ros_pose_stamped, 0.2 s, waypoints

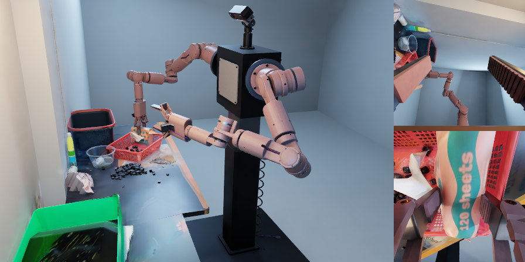R 413 -512 97, -2 3 -100, -68 -73 -1, 45. L 472 175 414, 50 -86 8, 8 14 99, 80. Base. Camera 733 1532 852, -29 -89 -34, -95 31 0
right_pose: {position: {x: 0.4131, y: -0.5119, z: 0.0967}, orientation: {x: -0.931, y: 0.365, z: 0.013, w: 0.009}}
right_gripper: {position: 0.0446}
left_pose: {position: {x: 0.4723, y: 0.1751, z: 0.4138}, orientation: {x: 0.640, y: 0.221, z: 0.141, w: 0.722}}
left_gripper: {position: 0.0801}
base: {forward: 0.0000, left: 0.0000, turn_left: 0.000}

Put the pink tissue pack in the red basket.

right_pose: {position: {x: 0.4131, y: -0.5119, z: 0.0807}, orientation: {x: -0.931, y: 0.364, z: 0.018, w: 0.009}}
right_gripper: {position: 0.0000}
left_pose: {position: {x: 0.4730, y: 0.1754, z: 0.4148}, orientation: {x: 0.639, y: 0.223, z: 0.137, w: 0.723}}
left_gripper: {position: 0.0812}
base: {forward: 0.0000, left: -0.0001, turn_left: 0.001}
